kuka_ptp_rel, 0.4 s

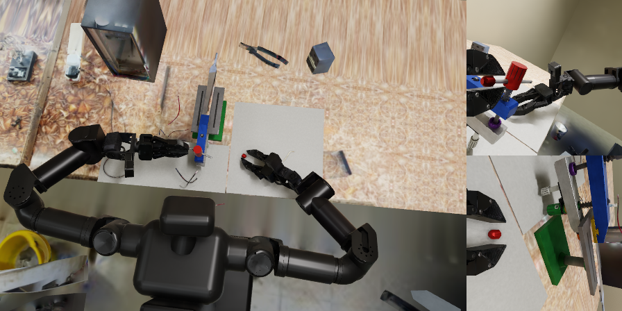R joints 64 -87 -41 -132 -61 7 17, 386 -153 32, 43 75 -49, 87 -50 0, 33. L joints 67 97 57 -122 18 -40 -18, 338 72 202, 13 -97 -19, -48 11 -87, 16. Camera -20 -146 1445, 28 3 -96, 13 -99 0

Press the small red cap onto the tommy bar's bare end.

R: PTP_REL {A1 0.41, A2 -1.82, A3 0.59, A4 0.56, A5 -0.54, A6 -1.13, A7 -1.36}
R: GRIP(32.4)
L: GRIP(0.0)
